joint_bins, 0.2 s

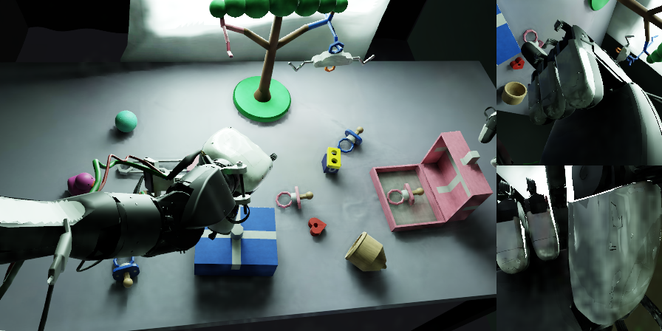R joints -98 -42 73 10 83 11, 381 -309 160, -7 85 -53, -100 -8 0, 29, tips 14 99 78, 15 43 82, 21 74 13, 40 72 5, 56 71 -7. L joints 44 -35 23 -49 -28 120, 305 146 120, -13 -26 -96, 85 -52 2, 44, tips 25 -104 80, 27 -34 82, 20 -73 15, 36 -72 4, 53 -71 -8. Camera -5 209 702, 54 -14 -83, -9 -99 11

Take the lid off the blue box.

129 128 129 125 126 130 96 128 128 128 128 128 128 128 128 128 128 128 128 128 128 128 133 122 127 126 121 135 110 128 128 128 128 128 128 128 128 128 128 128 128 128 128 128
